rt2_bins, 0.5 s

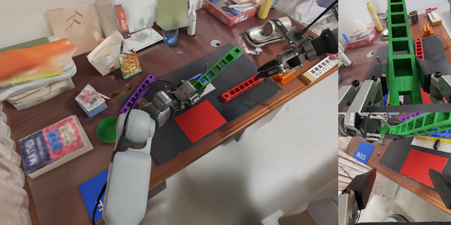R 508 -124 313, 33 70 -63, 54 -69 -48, 73. L 610 7 220, 34 -89 -29, -93 -27 -25, 32. Camera 231 308 814, 47 -22 -86, -44 -90 -1

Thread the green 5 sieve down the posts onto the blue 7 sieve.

0 128 128 128 128 128 128 70 168 142 111 158 157 119 255
